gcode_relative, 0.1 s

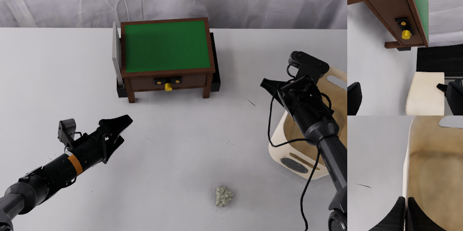R 440 -273 178, 45 -26 -85, -50 -87 0, 3. L 358 137 159, 69 -66 -29, 10 -31 95, 89. Camera -9 8 972, 45 1 -89, 2 -100 0

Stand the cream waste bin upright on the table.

T1 G91 G1 X-0.7 Y0.3 Z-4.2 A-0.5 B0.7 C0.1 S0.0
T2 G91 G1 X0.0 Y0.0 Z0.0 A0.0 B0.0 C0.0 S90.6
